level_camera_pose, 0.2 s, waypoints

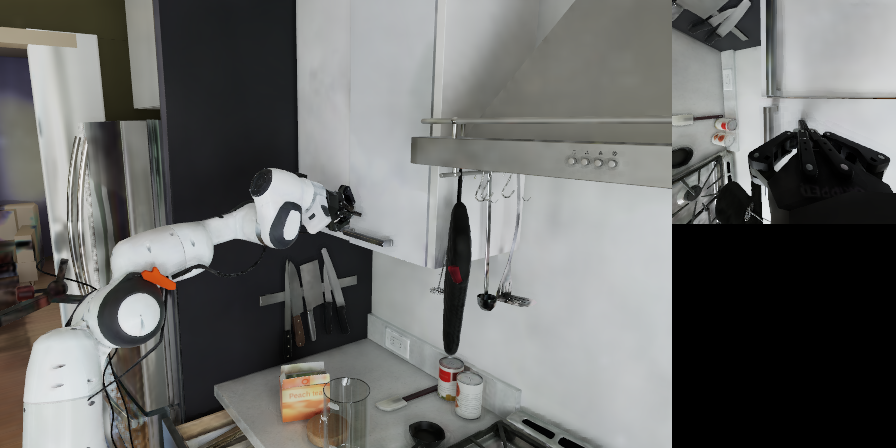R 55 243 1288, 65 33 69, 28 -94 19, 0. Camera 835, 0 21 98, 100 0 0
R514561572565533569528406519000

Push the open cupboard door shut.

R516556573565531570526405518000
